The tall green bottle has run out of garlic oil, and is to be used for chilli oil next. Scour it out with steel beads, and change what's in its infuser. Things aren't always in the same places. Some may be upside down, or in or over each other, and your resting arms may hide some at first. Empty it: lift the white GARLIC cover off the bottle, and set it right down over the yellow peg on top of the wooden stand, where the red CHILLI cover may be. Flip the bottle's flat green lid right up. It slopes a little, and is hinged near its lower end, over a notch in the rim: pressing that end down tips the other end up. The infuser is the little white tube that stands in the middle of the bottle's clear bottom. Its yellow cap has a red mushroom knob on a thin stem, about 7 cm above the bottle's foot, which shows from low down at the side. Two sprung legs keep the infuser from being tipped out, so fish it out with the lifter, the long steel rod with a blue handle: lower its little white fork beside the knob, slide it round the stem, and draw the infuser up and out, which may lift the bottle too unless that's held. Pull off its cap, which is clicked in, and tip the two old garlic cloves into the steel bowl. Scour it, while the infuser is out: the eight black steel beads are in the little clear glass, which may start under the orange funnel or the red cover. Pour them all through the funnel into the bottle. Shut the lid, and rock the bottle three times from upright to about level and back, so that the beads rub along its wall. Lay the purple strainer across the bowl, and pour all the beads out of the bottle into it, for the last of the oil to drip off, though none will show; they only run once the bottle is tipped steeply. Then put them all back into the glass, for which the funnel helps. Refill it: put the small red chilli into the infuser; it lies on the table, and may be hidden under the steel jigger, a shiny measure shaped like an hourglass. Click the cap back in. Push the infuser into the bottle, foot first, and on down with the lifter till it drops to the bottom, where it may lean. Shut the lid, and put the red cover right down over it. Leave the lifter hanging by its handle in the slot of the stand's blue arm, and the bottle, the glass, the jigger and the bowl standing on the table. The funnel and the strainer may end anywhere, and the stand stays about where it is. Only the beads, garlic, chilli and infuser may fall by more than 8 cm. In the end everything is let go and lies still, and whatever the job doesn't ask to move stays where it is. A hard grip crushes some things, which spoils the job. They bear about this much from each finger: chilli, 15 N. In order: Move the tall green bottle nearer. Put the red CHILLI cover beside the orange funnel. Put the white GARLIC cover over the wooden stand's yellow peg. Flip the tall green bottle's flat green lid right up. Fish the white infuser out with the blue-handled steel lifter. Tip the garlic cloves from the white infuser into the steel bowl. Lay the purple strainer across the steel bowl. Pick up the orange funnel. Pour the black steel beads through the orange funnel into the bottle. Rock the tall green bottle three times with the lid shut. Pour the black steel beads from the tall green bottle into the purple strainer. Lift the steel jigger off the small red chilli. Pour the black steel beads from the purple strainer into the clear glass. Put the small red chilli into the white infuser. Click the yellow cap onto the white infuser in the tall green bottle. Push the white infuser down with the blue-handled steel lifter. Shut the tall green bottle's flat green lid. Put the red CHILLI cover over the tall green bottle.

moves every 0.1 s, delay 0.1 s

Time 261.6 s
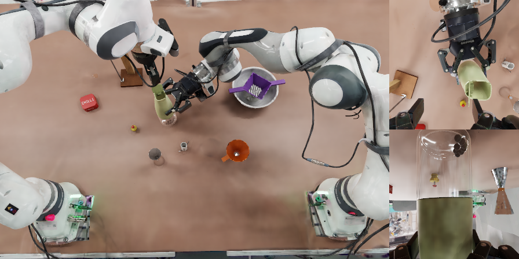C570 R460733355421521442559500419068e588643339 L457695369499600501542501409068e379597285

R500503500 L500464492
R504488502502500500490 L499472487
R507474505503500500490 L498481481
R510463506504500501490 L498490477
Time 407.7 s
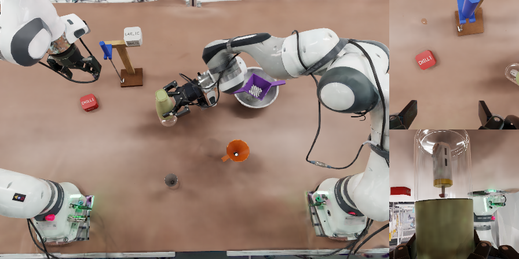C570 R459734355411523460541500409068e588635334 L400698366501600498600499498084e365595258

L473517517502490501500
L474521517501490502500
L476525518501490502500
L474531520501489502500
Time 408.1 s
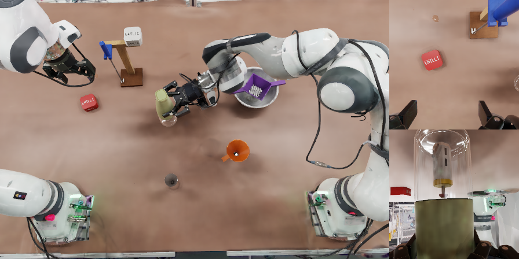C570 R459734355411523460541500409068e588635334 L393706367502600499600498509084e366595260

L478525519501492502500
L478528518500492502500
L479530519501491502500
L477534519501490502500
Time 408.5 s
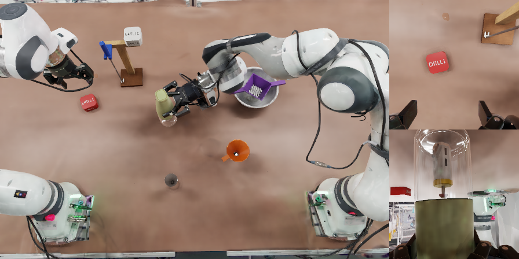C570 R459734355411523460541500409068e588635334 L388717369502600499598498519084e367595266

L480527518501492502500
L482530517500492502500
L483533518500492502500
L483538518500491503500
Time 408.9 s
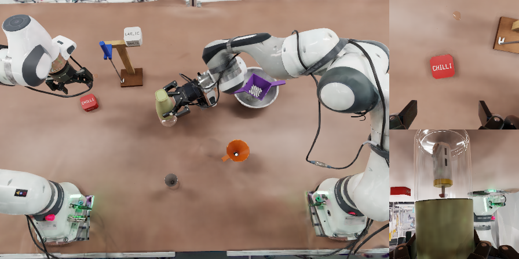C570 R459734355411523460541500409068e588635334 L384727370502600499596498528084e367595274

L485531517500493502500
L486534517500493502500
L486535517501493502500
L486537517501493502500
